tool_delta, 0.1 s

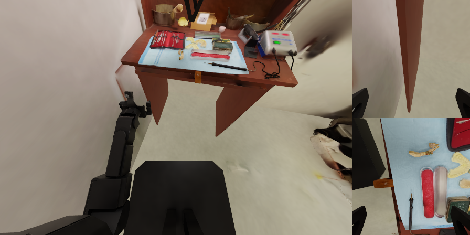R 57 95 427, 0 100 0, 24 0 97, 99. L -194 425 342, 3 34 94, 100 1 -3, 100. Base. Camera 254, 1 87 50, 100 -1 0

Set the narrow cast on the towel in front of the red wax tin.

R500500500500500500500 L500500500500500500499 B510498502
